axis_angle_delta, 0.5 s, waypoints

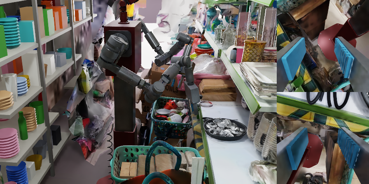R 416 -165 65, 19 5 -98, 27 -96 0, 41. L 298 38 144, -26 -46 -85, -88 48 1, 41. Base. Camera 343 -1873 792, -14 93 -34, 99 15 0

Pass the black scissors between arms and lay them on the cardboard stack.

right position: 0.0 0.0 0.0; rotation: 0.73 0.68 -0.06 0.1; gripper: 4.0
left position: 0.0 0.0 0.0; gripper: 4.0
base: 2.4 0.6 0.4
